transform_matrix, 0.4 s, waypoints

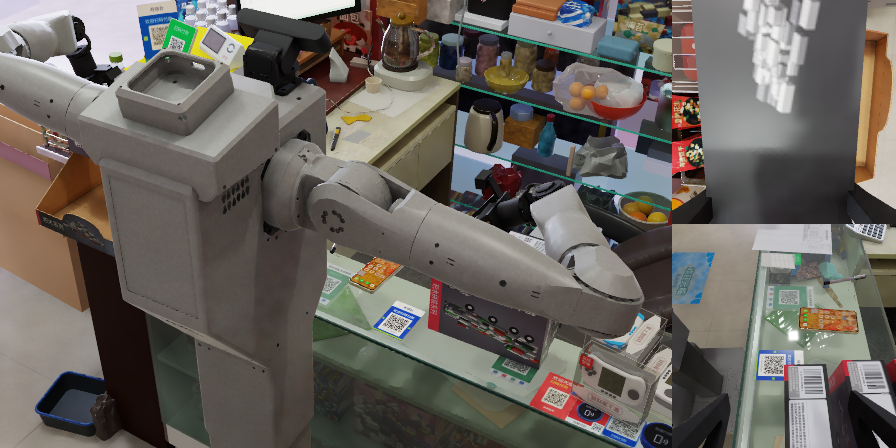R 426 -275 326, 2 81 -58, 100 -3 0, 73. L 418 744 348, 8 -26 -96, -100 2 -9, 53. Base. Head 0 55. Camera -1110 -826 1466, 71 41 -58, 50 -87 0
right matrix: 0.016 1.000 0.021 0.426 0.583 -0.026 0.812 -0.275 0.812 -0.001 -0.583 0.326; gripper: 0.073
left matrix: -0.044 -0.996 0.078 0.418 -0.965 0.022 -0.262 0.744 0.259 -0.087 -0.962 0.348; gripper: 0.053
base: 0.000 0.000 0.000
head: 0.000 0.958

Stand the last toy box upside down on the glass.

right matrix: 0.009 1.000 0.015 0.412 0.352 -0.017 0.936 -0.239 0.936 -0.003 -0.352 0.344; gripper: 0.081
left matrix: -0.034 -0.996 0.077 0.413 -0.954 0.010 -0.300 0.718 0.298 -0.084 -0.951 0.425; gripper: 0.012
base: 0.000 0.000 0.001
